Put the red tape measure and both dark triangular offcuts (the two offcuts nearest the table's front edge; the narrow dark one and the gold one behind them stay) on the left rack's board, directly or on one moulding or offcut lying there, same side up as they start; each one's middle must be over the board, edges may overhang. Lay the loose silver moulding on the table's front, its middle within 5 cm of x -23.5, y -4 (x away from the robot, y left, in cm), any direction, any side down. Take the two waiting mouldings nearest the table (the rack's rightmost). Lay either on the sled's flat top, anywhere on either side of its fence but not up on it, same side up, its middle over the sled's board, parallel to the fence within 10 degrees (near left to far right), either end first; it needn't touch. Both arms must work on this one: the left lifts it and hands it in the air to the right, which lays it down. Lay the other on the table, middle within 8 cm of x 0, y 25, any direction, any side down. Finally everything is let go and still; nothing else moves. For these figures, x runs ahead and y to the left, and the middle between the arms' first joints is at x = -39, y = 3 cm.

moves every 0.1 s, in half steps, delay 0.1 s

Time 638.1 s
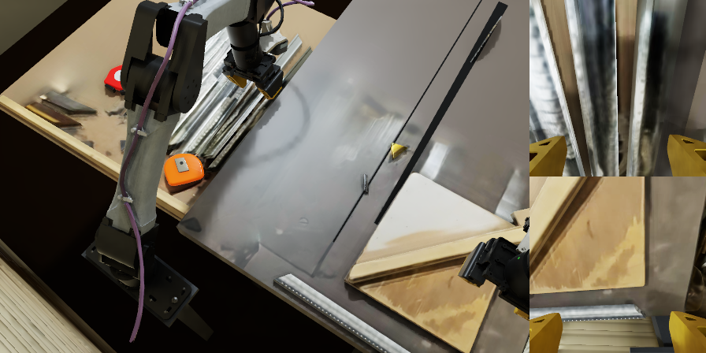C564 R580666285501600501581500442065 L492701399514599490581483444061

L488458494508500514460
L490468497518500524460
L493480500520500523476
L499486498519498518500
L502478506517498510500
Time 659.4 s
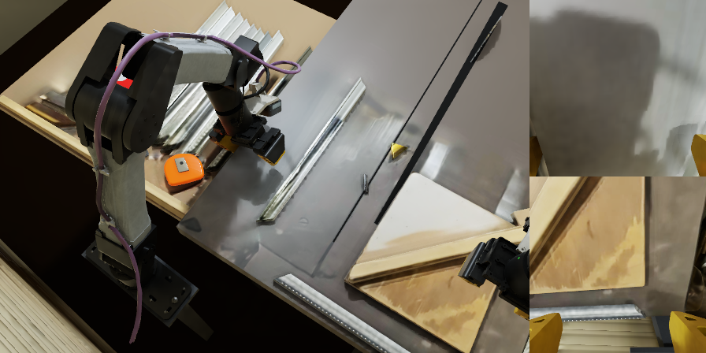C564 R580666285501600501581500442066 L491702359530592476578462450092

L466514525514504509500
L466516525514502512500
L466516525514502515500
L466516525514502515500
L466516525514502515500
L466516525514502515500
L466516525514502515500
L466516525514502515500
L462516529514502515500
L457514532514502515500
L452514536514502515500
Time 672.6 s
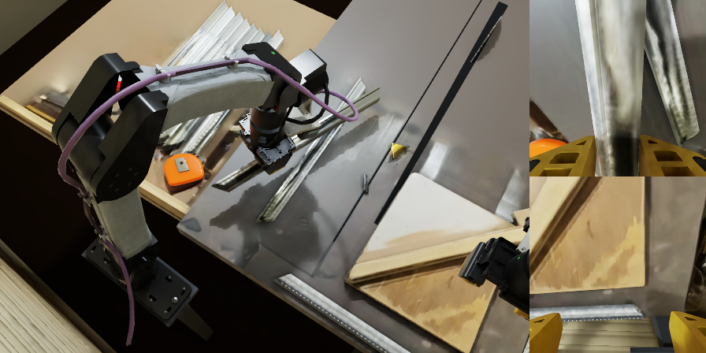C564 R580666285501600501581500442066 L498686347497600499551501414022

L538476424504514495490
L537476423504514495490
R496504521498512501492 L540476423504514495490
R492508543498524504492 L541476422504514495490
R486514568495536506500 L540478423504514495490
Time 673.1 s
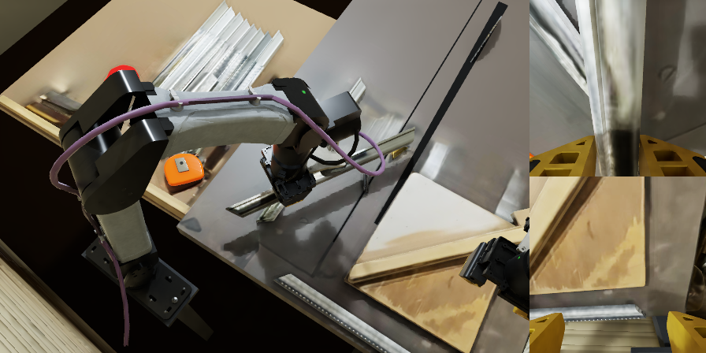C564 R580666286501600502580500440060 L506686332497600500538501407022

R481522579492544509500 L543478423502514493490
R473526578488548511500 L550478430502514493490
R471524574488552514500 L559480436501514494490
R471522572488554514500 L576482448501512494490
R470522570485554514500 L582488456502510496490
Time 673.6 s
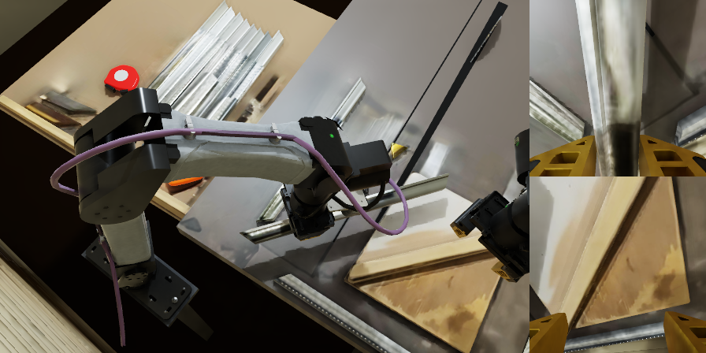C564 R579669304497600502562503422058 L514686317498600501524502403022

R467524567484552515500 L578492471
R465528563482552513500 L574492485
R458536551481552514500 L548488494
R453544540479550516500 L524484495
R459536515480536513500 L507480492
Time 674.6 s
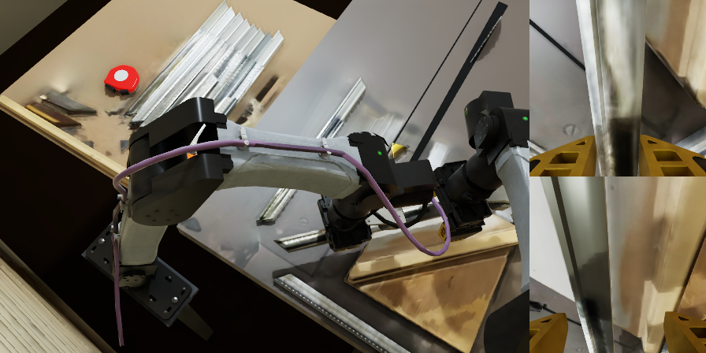C564 R569682321487599492524496403058 L528688314498600501520502402022

R481506512507502500500 L507480492
R483502508507502500500 L507480492
R484498509508502501500 L507480492
R484500505507502500500 L507480492
R484498505507502500500 L508482494
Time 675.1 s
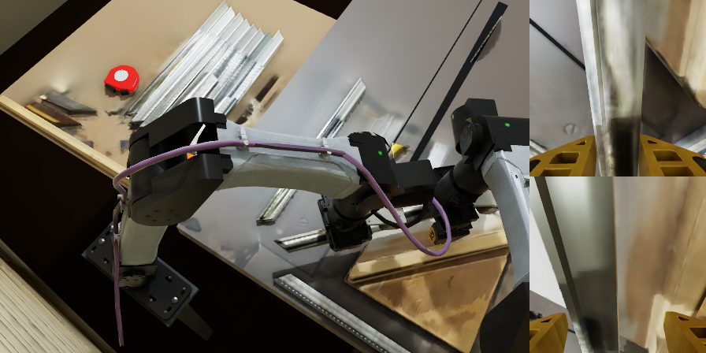C564 R567687321486599492523496403058 L528687314498600501520502402022

R484494505507500500500 L505488496
R485486506508500501500 L502492499
R488482507508500501500 L499496498
R489480506507502500500
R489478506507502500500
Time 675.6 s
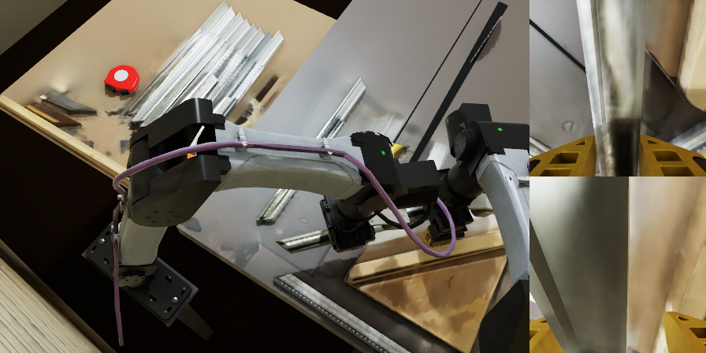C564 R567689321486599493523496403058 L528686313499600502521502402022

R490480503507500500500 L502496499
R490480503506500501500 L500496500
R490480503 L501496502
R490480503 L503496500
R490480503 L503496500
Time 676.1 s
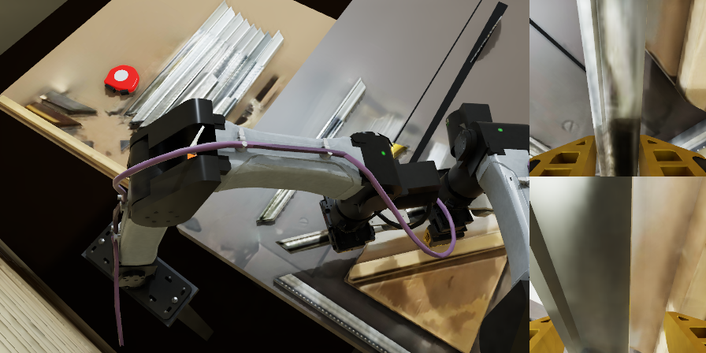C564 R567689321486599493523497403058 L528686313498600502521502402022

R490480503 L503496500
R490480503
R490480503
R490480503
R491486502
R496494501
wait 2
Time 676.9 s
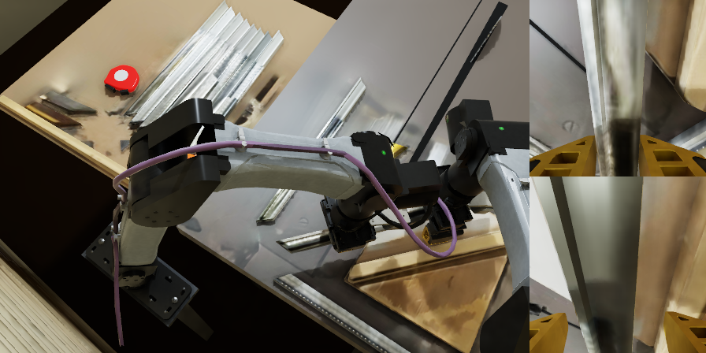C564 R565687322486599496523499403058 L529686313499600502521502402022

hold
R498502504500500500492
R497500510500500500492
R497500510500500500460
R499500508500500500460
R497508500496500501467
R499510498496500501478
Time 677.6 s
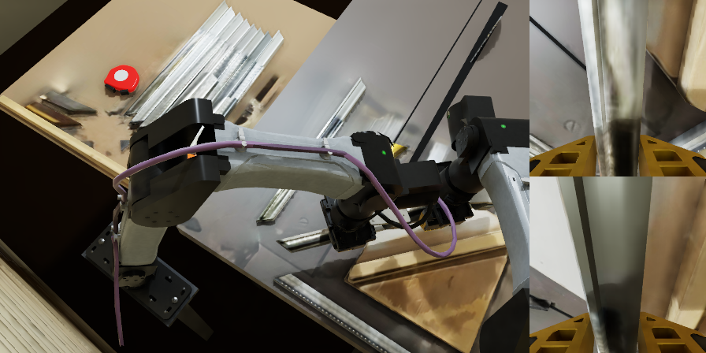C564 R565685323486599498523501403023 L529686314499600503521503402022

R499510498496500501478
R499510498496500501478
R499510498
R499510498
R499510498
R499510498
R499512498
R497512500
R497512500
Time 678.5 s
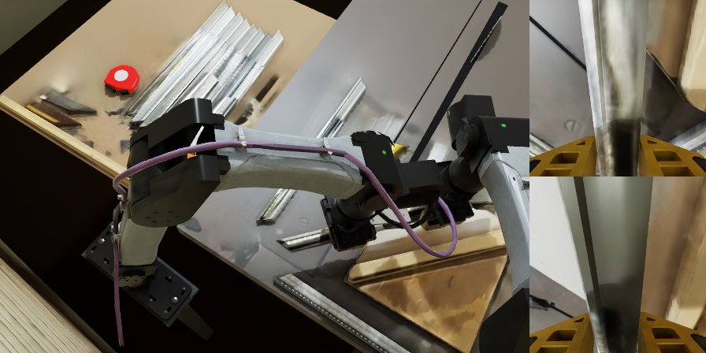C564 R565685323487599498523501403023 L529685314499600503521503402022

R497512500
R497512500
R497512500
R497512500
R497512500
R497512500
R497512500
R497512500
R497510500
R497510500
R500510500
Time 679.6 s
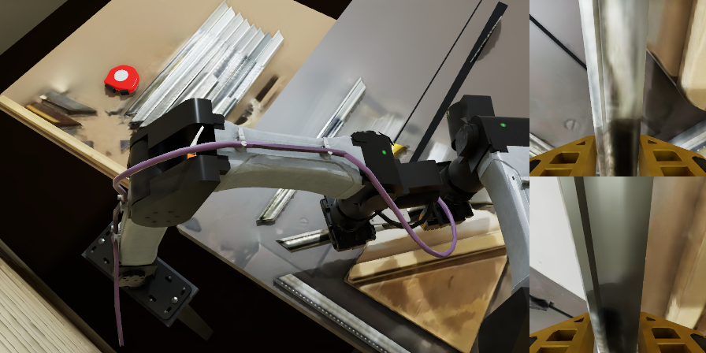C564 R565685323486599497523500403023 L528685314498600502521503402022

R500508500
R500508500
R500508500
R500508500
R500508500
R500508500
R501508502
R501508502
R503506500
R503504500
R503504500
R503504500
R503504500 L500498500499500498521
R503504500 L500498500499500498521
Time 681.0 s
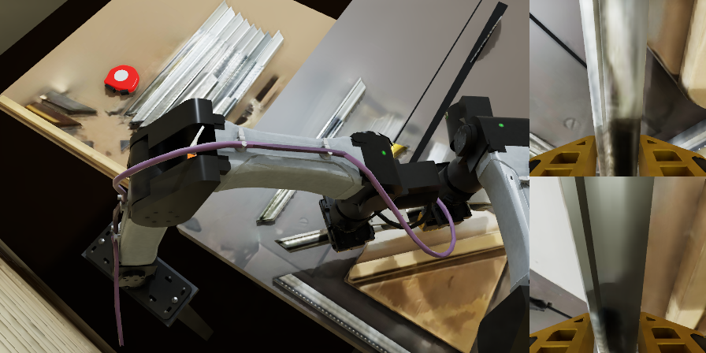C564 R565686323485599496523500403023 L528686313498600502521503402022

R504504502 L500498500499498498518
R504502502 L496498501
R504498502 L491500502500494503500
R504498502 L491498502500492503500
R504496502 L490478503501492504500
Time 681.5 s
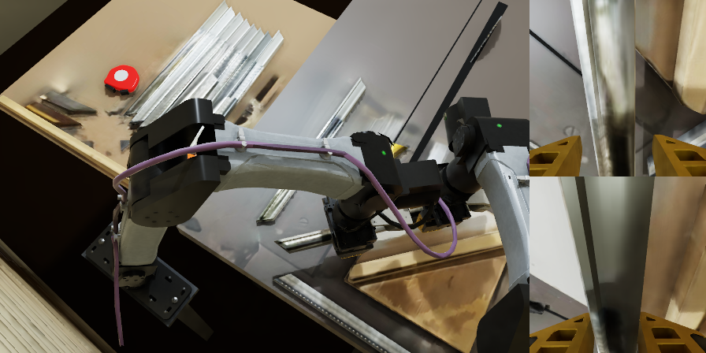C564 R564687323485599495523499403023 L530686313501600502518502402041

R504496502 L490458503501492504500
R504496502 L482434506501492504500
R504498502 L476414511500492503500
R521500504 L454414519501484504500
R539504506 L435424526500476507500
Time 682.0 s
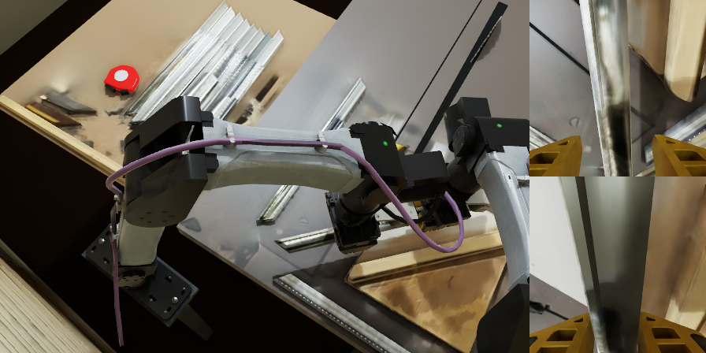C564 R564687323485599495523499403023 L530678313503600502517501401041

R560508507 L419444535500470510500
R577510510 L409458543498468511500
R590508510 L402474543498466514523
R588506507 L400486537496466515523
R563502501 L424494525498472514512
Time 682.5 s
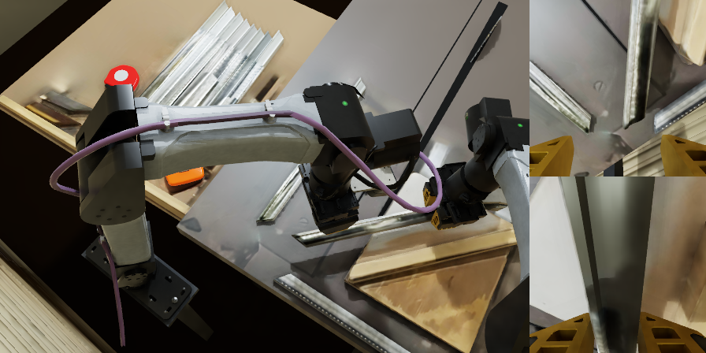C564 R574690325485599497520500402023 L519667320505600503526501404058

R547508493498494497490 L430494520498474514500
R538514487495494496490 L437494519497476512500
R539518489495494496490 L434494522497474512500
R537518490496494498490 L440494517497476512500
R536516491 L447496512497480512500
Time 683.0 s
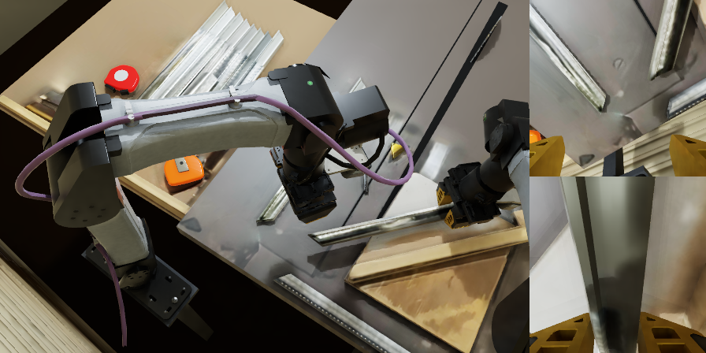C564 R580693326485599497522500402023 L510665324504600503535501406064

R530510493 L452498509497482512500
R522510496 L452500509497482512500
R519514496 L453500507497482512500
R519520496 L453498507497482512500
R520522493 L454500509497482512500
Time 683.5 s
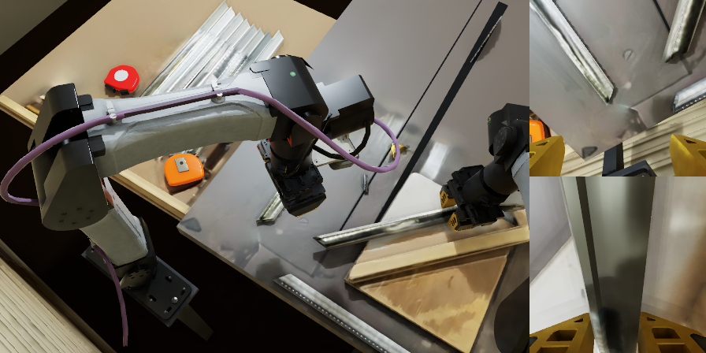C564 R582695326484599496522500402023 L507664326504600503539501408064

R521518494 L458500507497484512500
R521518494 L462502503497486512500
R521518494 L467502500497488512500
R521518494 L470504500497488512500
R520518493 L470504500497488512500
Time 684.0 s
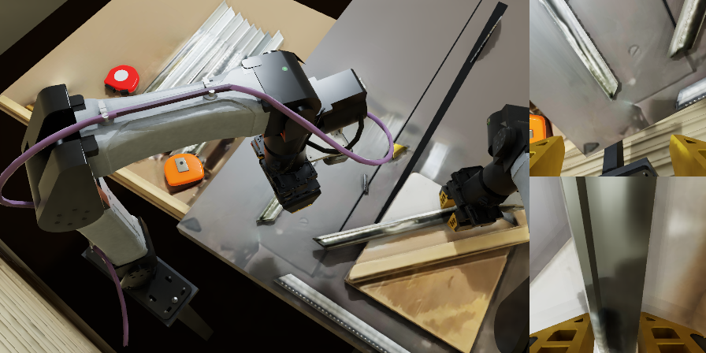C564 R582696326484599496522500403023 L505664327504600503541501409064

R520518493 L470504500497488512500
R520518493 L470504500497488512500
R521518494 L470504500497488512500
R520518493 L474504499497490510500
R520518493 L483502500499490506500
R520518493 L490500500500494503500
R521518494 L494498502
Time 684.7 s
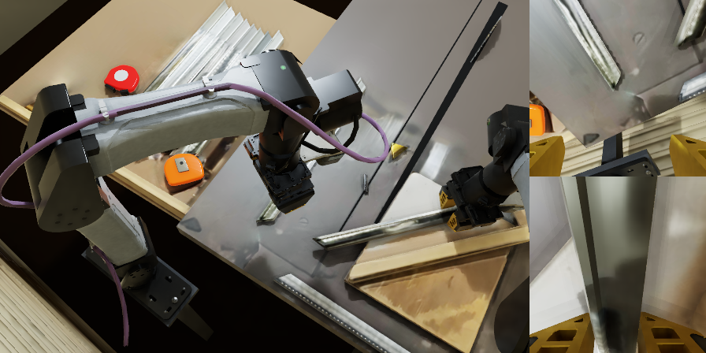C564 R582696326484599496522500403022 L502664327499600501543501410064

R520516493 L497498502
R518518494
R520518493
R521516494
R520518493498498497519
R520518493499498496519
R521516494499500496516
R519518496
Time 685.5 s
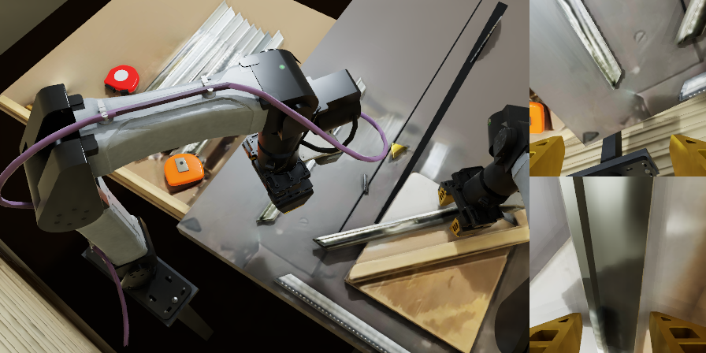C564 R582696326484599496522500403040 L501664327499600501544501410064

R519518496
R518518497
R519496498
R520472503
R520444503
R516422495
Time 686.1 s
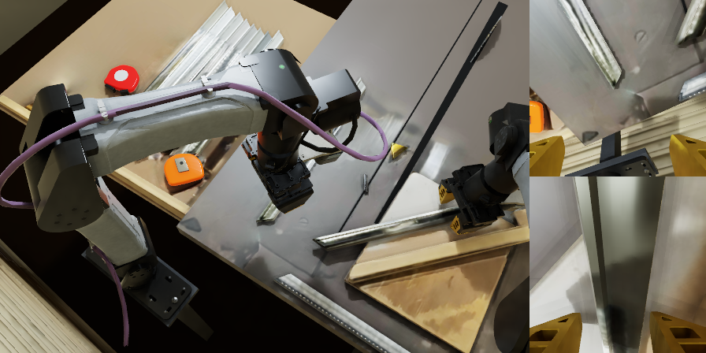C564 R583694328485599498522502403040 L501664327499600501545501411064

R511420457494492492500
R507432425490486490500
R505444399488482484500
R510424410504478479500
R516420451517480480500
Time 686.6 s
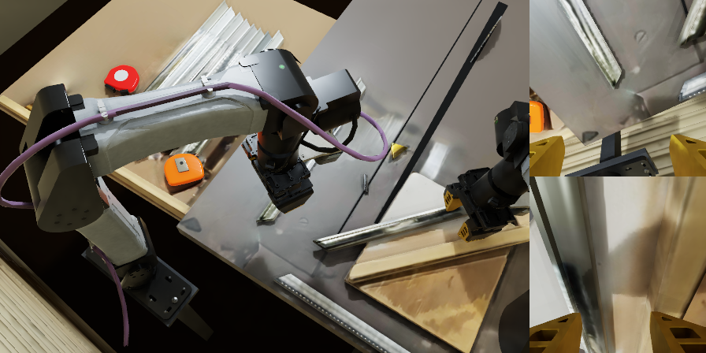C564 R582687318485598490526494404040 L501664327499600501545501411064

R514426469523480478500
R515444476522480479500
R511458464513482480500
R512456473514484482500
R514454479514486482500
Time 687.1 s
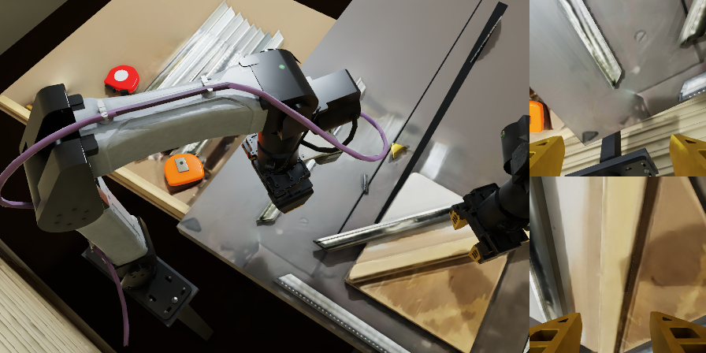C564 R581680309492599493533496406040 L501664327499600501545501411064

R514456482515486484500
R514458482514488485500
R514458482514488485500
R512460483512488486500
R512460483512488486500
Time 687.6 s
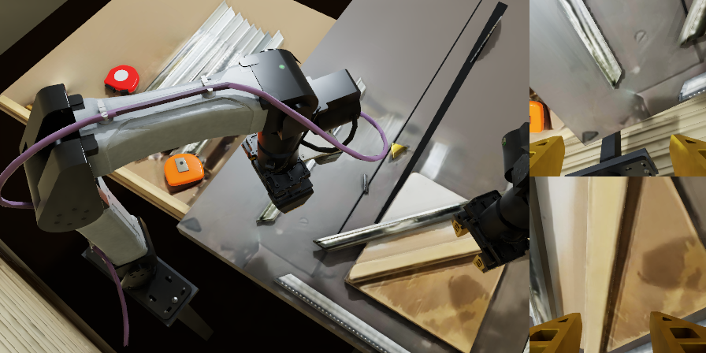C564 R580678305496600495537497407040 L501664327499600501545501411064

R512460483512490486500
R513464488512492486500
R514466492510492487500
R515466496510492487500
R515468496510494490500
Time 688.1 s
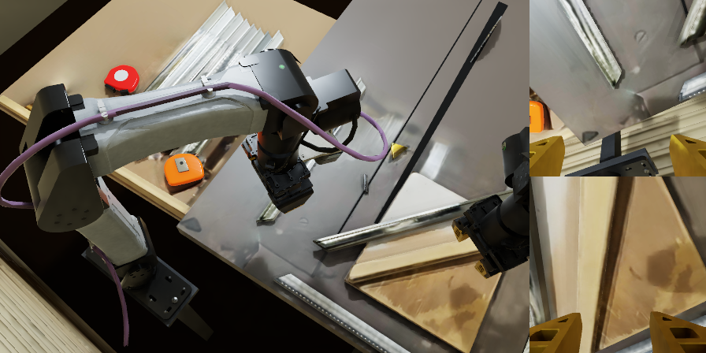C564 R580677303498600496540497408040 L501664327499600501545501411064

R515468496510494490500
R513470498510494490500
R513468498510494490500
R515468496510494490500
R513468498510494490500
R515468496510494490500
R515468496510494490500
R513468498510494490500
R513468498510494490500
R515468496510496490500
R513468498510496490500
R513468498510494490500
R515468496510494490500
R515468496510494490500
R513470498510496490500
R513470498510496490500
R515468496510496490500
R515468496510496490500
R515468496510496490500
R515468496510496490500
R515468496510496490500
R513472498508496491500
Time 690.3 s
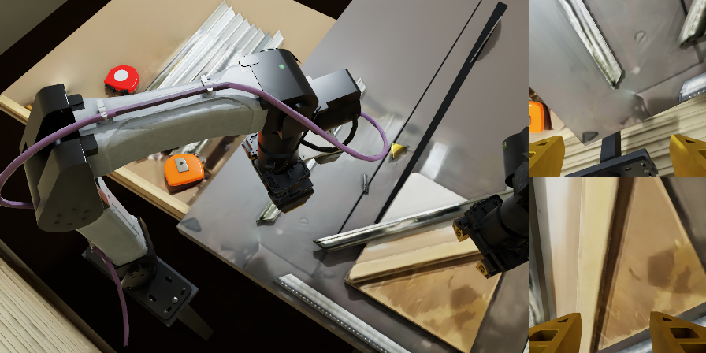C564 R581676303499600497540498409040 L501664327499600501545501411064

R509482498505496494500
R506496498
R504504499
R503504500
R503504500
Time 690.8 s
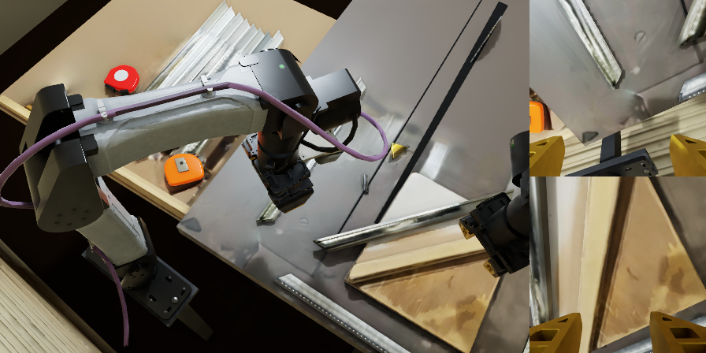C564 R581672303502600501542500409040 L501664327499600501545501411064

R503504500
R503504500
R503504500
R503504500
hold
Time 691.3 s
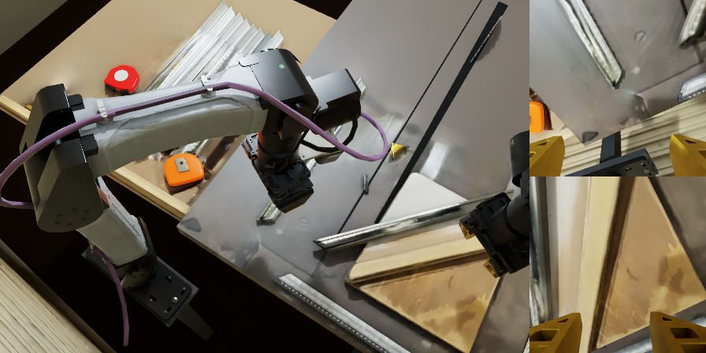C564 R582672303502600501542500409040 L501664327499600501545501411064

hold
hold
hold
hold
hold
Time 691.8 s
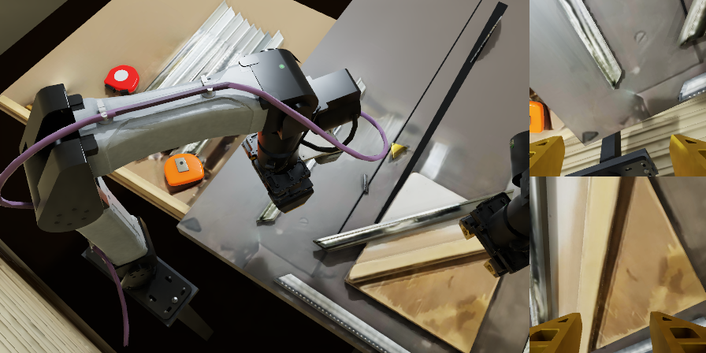C564 R582672303502600501542500409040 L501664327499600501545501411064

done
